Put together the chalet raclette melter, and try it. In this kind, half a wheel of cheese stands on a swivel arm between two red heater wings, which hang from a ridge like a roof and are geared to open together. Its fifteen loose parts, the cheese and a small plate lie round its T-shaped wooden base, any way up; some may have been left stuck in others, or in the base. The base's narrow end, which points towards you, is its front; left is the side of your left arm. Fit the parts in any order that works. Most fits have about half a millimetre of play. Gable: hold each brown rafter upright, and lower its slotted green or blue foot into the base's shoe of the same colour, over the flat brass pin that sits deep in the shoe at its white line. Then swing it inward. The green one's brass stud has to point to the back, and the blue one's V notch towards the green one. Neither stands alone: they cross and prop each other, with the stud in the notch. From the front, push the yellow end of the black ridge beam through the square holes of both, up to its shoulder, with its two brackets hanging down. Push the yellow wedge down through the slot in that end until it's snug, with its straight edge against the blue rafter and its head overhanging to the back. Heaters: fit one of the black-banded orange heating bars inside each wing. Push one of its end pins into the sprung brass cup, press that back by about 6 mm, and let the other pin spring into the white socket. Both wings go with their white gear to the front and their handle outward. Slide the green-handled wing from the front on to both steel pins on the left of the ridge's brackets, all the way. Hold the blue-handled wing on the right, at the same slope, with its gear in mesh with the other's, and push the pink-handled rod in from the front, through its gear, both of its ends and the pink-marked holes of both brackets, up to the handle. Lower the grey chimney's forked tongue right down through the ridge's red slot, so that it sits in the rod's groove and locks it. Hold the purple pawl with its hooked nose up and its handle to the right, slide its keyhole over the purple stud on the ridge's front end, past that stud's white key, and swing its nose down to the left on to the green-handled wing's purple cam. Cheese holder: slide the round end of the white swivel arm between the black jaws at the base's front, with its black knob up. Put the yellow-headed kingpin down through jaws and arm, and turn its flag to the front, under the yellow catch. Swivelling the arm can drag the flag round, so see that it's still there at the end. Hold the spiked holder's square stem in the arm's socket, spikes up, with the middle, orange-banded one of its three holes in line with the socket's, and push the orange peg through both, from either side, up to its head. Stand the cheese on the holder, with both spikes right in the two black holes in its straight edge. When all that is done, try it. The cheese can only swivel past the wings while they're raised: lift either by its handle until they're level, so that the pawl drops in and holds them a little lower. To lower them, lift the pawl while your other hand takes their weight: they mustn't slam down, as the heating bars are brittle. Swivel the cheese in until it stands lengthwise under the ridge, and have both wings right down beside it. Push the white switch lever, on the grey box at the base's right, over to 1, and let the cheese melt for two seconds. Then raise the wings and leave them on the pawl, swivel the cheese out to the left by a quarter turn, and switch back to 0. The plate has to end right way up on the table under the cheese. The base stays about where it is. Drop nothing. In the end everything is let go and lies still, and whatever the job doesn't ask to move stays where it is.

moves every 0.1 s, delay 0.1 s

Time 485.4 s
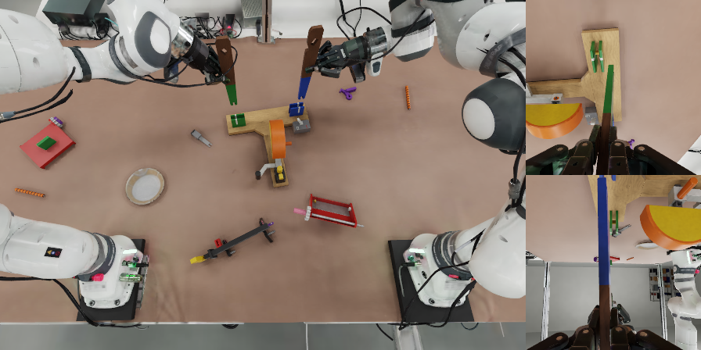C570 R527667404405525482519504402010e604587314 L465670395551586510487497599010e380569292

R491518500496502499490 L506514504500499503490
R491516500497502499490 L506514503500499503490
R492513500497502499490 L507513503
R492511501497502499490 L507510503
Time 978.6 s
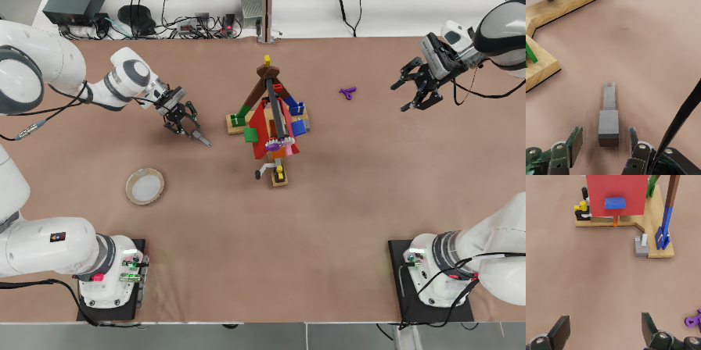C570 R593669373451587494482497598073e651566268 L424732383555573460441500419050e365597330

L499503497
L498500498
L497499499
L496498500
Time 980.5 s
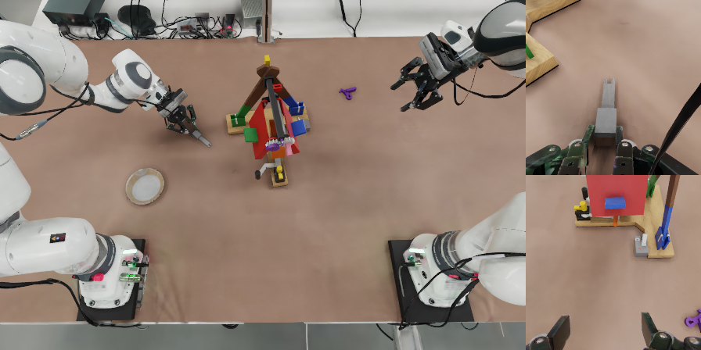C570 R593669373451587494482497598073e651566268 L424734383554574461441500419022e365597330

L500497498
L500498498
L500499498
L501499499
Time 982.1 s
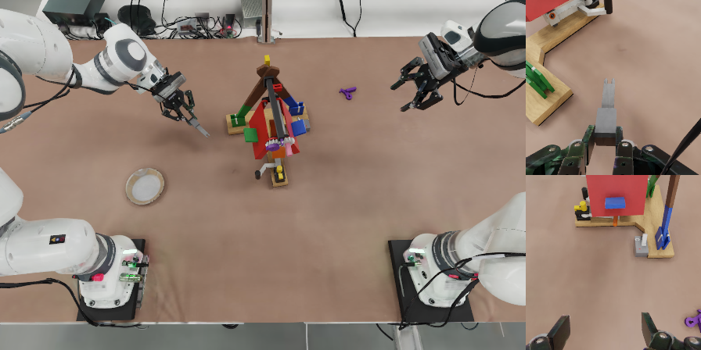C570 R593669373451587494482497598073e651566268 L428711384547579460434501425023e369585319

L517448503509518520490
L516454508510517520490
L517458512511516520490
L517459515511515519490
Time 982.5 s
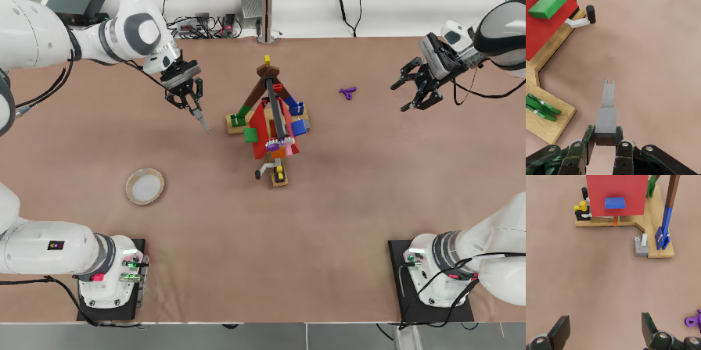C570 R593669373451587494482497598073e651566268 L435693382525589463422496438023e376578310

L519460518513515519490
L520459520514514519490
L523459521516513518490
L525459522517512517490
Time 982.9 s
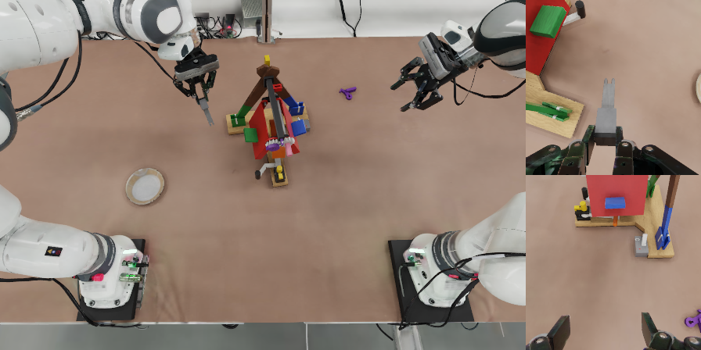C570 R593669373451587494482497598073e651566268 L444680384504596474413490451022e382576305

L528460522519511516490
L530460523520511515490
L533460523521510514490
L535460522522509513490
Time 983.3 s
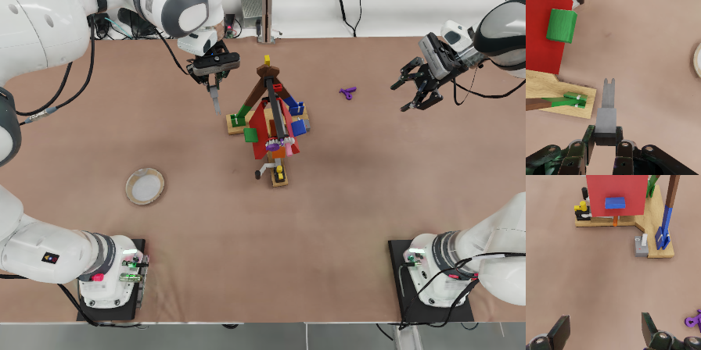C570 R593669373451587494482497598073e651566268 L455668387489599493409487462022e387575302

L537460521523509512490
L540460520523508510490
L542460518524507509490
L545460516525507507490
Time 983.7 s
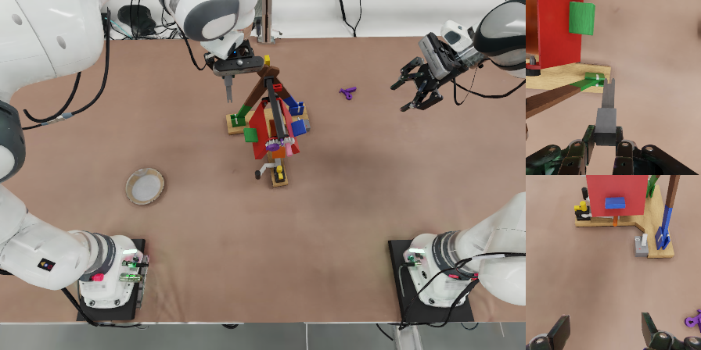C570 R593669373451587494482497598073e651566268 L468656389481597518405487470022e392575298

L545463514525506505490
L546465512524506503490
L545469511523505501490
L544472510522505500490
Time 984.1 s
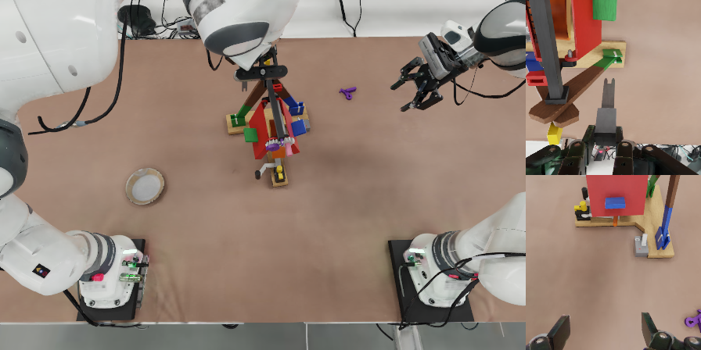C570 R593669373451587494482497598073e651566268 L482645388479589541404488476022e396575295

L532481512517503499490
L533484510517503498490
L533485510517503497490
L530488510516503497490
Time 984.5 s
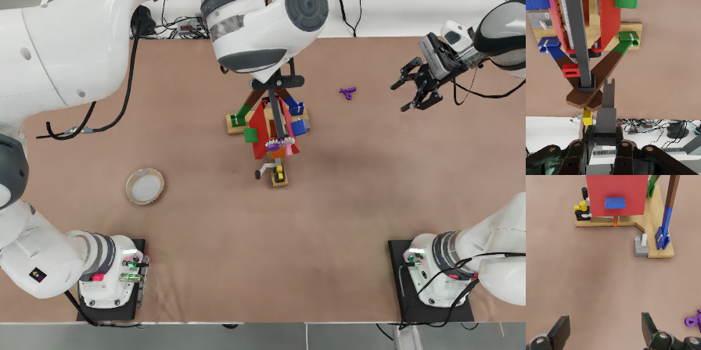C570 R593669373451587494482497598073e651566268 L493638386482581556402492481022e399575292

L529496507514502498490
L526502507513502498490
L524506508512502498490
L520507510510501497490
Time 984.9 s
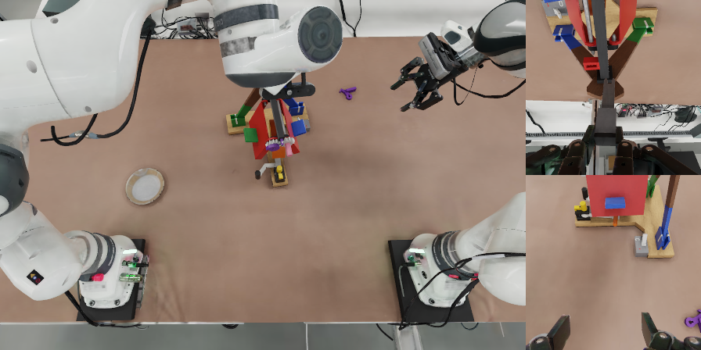C570 R593669373451587494482497598073e651566268 L500635383486574565401496484022e400575290

L515510513508500498490
L510511515506500498490
L509513516505500498490
L508513517505499498490
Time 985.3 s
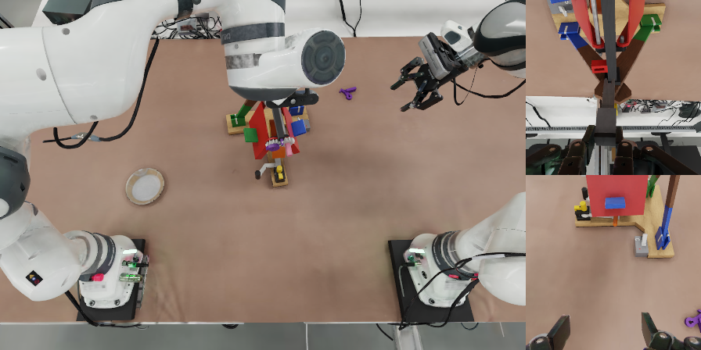C570 R593669373451587494482497598073e651566268 L502637382487572569401497485022e401575290

L507513517504499498490
L507513518504499499490
L507510518504499499490
L507508518504499498490
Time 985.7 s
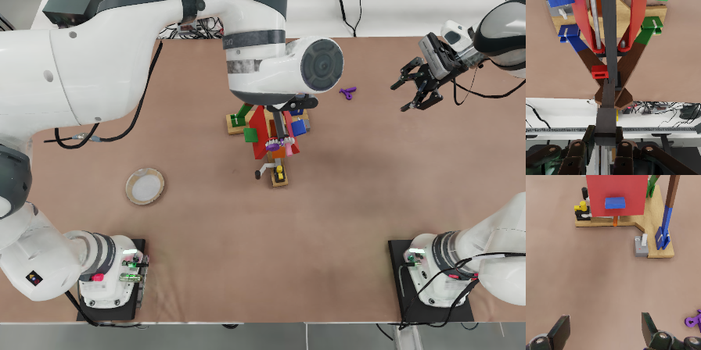C570 R593669373451587494482497598073e651566268 L503640382487572569401497485022e401575290

L507505518505500498490
L507504517505500498490
L506503517504499498490
L506503517504499498490
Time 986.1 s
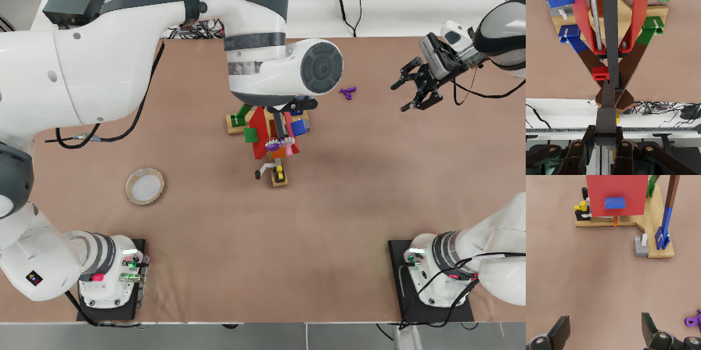C570 R593669373451587494482497598073e651566268 L503641382487571569401497485022e402576290

L506502517504499498490
L506502517504499498490
L506502517504499498490
L506502517504499499490
L506503515503500499490
L506503512
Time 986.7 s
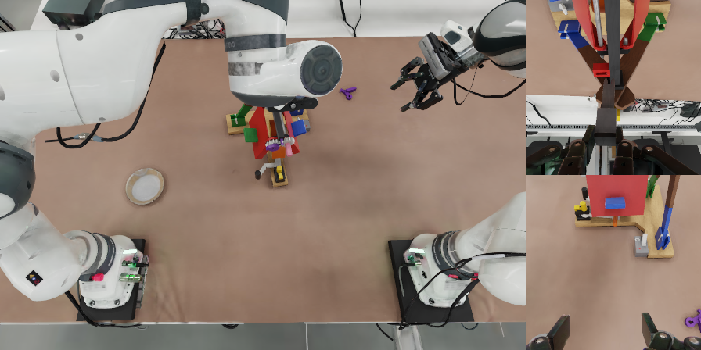C570 R593669373451587494482497598073e651566268 L503641384487570570401498484022e402576291

L506501510
L505499509
L505499508
L505500507
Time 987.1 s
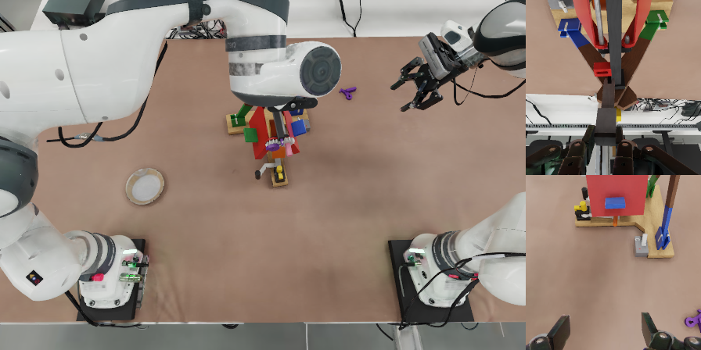C570 R593669373451587494482497598073e651566268 L503642385488569571401498485022e402576292

L504501504
L503501502
L503500502
L503500501
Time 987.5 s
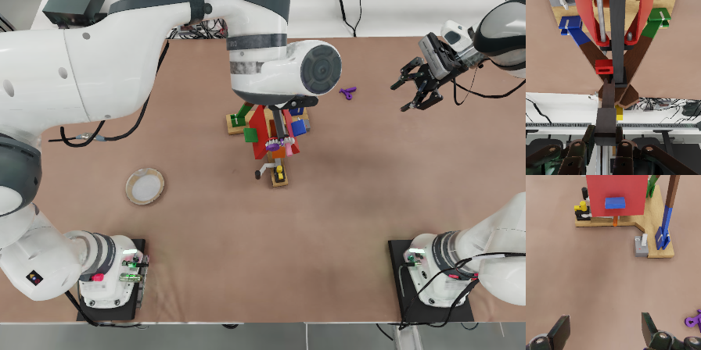C570 R593669373451587494482497598073e651566268 L504642386488569571401499485022e403577292

L503500501
L502500501
L502500501
L502500501
L502500501
L502500501
L502500501
L502500501
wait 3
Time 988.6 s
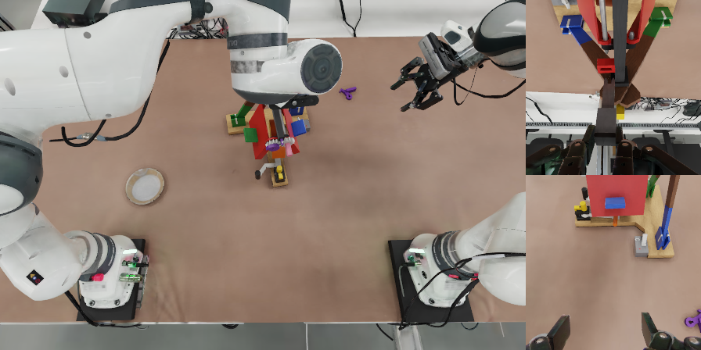C570 R593669373451587494482497598073e651566268 L504642386488569571401499485022e403577293

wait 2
L499503500497500498490
L499506501494500495490
L498509501492500494490
L498509498492500495490
L497508495493500497490
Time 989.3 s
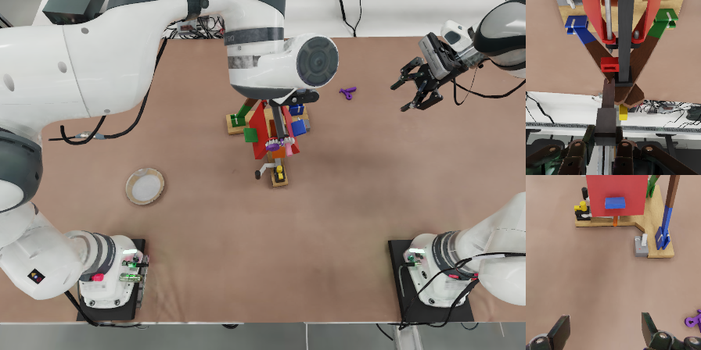C570 R593669373451587494482497598073e651566268 L505642388491571570401503485022e402577294

L498506492495501499490
L499506491495501500490
L499505491495501500490
L498505491495501500490
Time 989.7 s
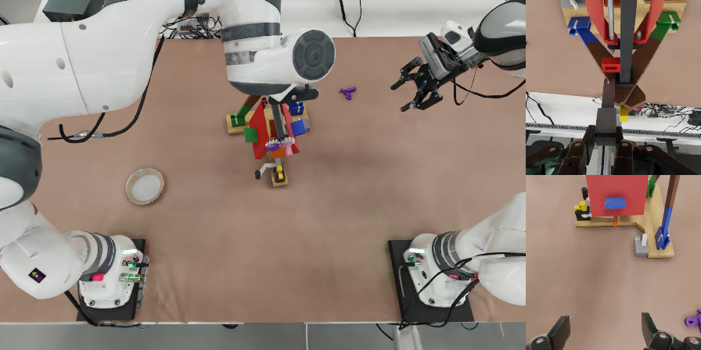C570 R593669373451587494482497598073e651566268 L505642389492572569401504484022e402577294

L497505492496501500490
L497505492496501500490
L497505492496501500490
L497505492496501500490
L497505492496501500490
L497505493496501500490
L497504494497501501490
L496502496
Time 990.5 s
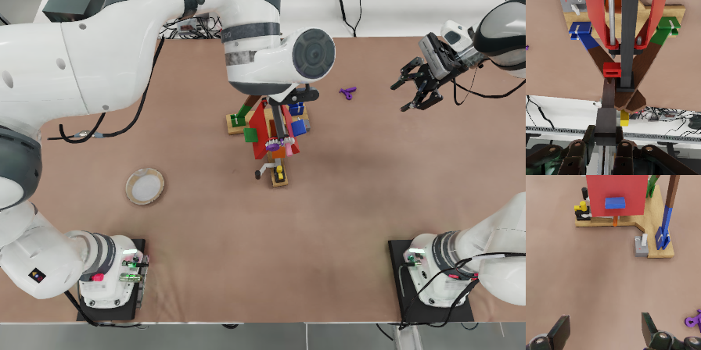C570 R593669373451587494482497598073e651566268 L505643388493574567401504484022e402577294

L496501496
L496501496
L496500497
L496500497
L496500497
L496500497
L496500497
L496500497
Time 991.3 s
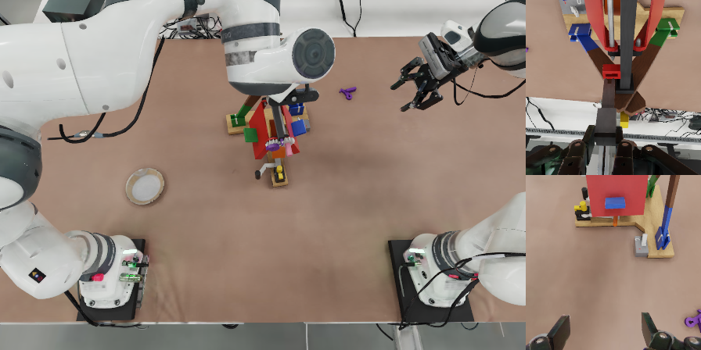C570 R593669373451587494482497598073e651566268 L505644387492574567401504485022e402577294

L496499498
L496498499
L496498499
L496498499
L497498499
L497498499
L497497499
L497497499
L497498499
L497498499
L497498499
L497498499
L497498499
L497498499
L497498499
L497497500
L497498500
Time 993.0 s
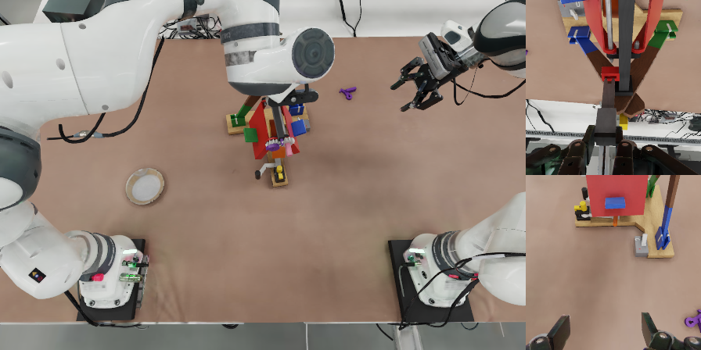C570 R593669373451587494482497598073e651566268 L505644387492575566401503485022e402577294

L498498500
hold
hold
hold
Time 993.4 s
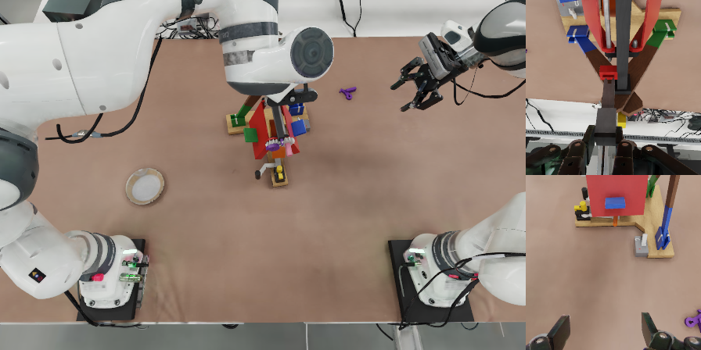C570 R593669373451587494482497598073e651566268 L504644387492575566401503485022e401577293

hold
L501501500499500499490
L502502500
L502501500
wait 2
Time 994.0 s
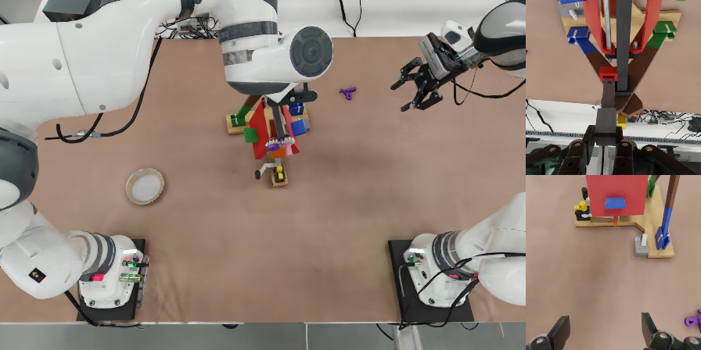C570 R593669373451587494482497598073e651566268 L504644387493575566401504485022e401577293

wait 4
L500502500
L500504500
L500505500
L500506500
L500507500
L501509501
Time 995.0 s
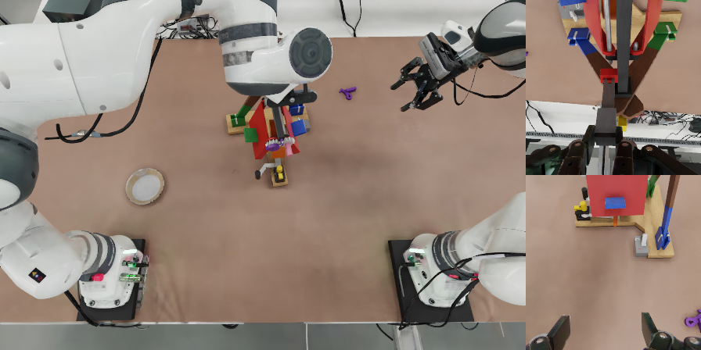C570 R593669373451587494482497598073e651566268 L504645386493575565401504485022e401577294

L501511500
L501513500
L501513499
L501514499
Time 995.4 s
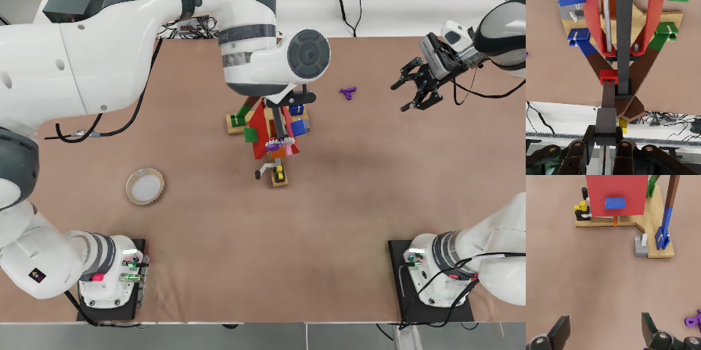C570 R593669373451587494482497598073e651566268 L504646387494575565401504486022e401577294

L500516499
L500515499
L500516500
L500517500
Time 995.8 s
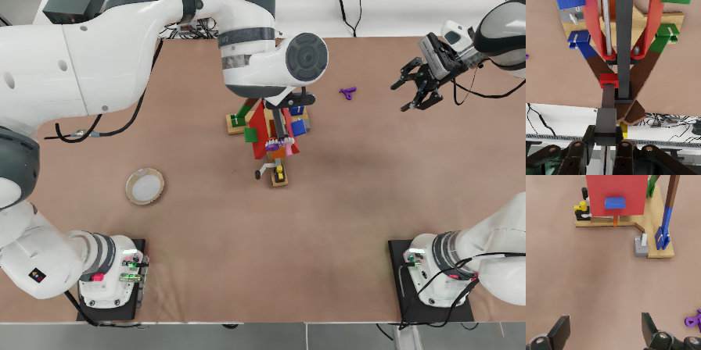C570 R593669373451587494482497598073e651566268 L504648387494576565401504486022e401577294

L500516500
L500518500
L501519501
L501518500
